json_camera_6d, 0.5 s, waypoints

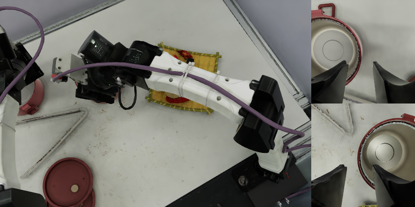R -162 -35 671, -66 23 72, -3 -96 28, 41. L -379 -89 714, -38 -32 87, 83 -54 16, 39. Camera 775, 1 -27 -96
{"right": {"position": [-0.162, -0.035, 0.671], "rotation": [-0.755, -0.163, -0.636, -0.029, -0.960, 0.280], "gripper": 0.041}, "left": {"position": [-0.379, -0.089, 0.714], "rotation": [-0.416, -0.780, -0.467, 0.827, -0.538, 0.162], "gripper": 0.039}}

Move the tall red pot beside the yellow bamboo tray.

{"right": {"position": [-0.177, -0.024, 0.706], "rotation": [-0.754, -0.163, -0.636, -0.026, -0.960, 0.278], "gripper": 0.040}, "left": {"position": [-0.379, -0.086, 0.717], "rotation": [-0.418, -0.784, -0.459, 0.827, -0.537, 0.165], "gripper": 0.040}}
